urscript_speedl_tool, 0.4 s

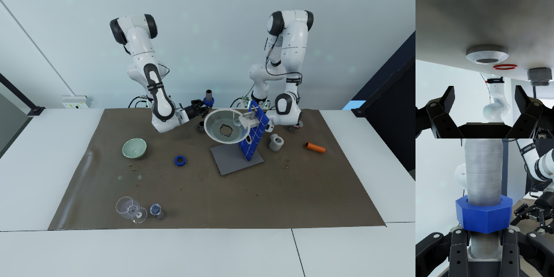R 22 684 756, 85 -7 52, 52 4 -85, 37. L 249 817 767, -76 49 43, -50 -1 -86, 85. Camera 878, 2 81 59, 100 -2 0

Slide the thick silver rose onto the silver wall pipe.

speedl(in_tool([0.000, 0.000, 0.000, 0.00, 0.00, 0.00]), a=5) # right
rq_move(255) # right
speedl(in_tool([0.018, -0.002, 0.023, 0.01, 0.00, 0.00]), a=5) # left
rq_move(10) # left
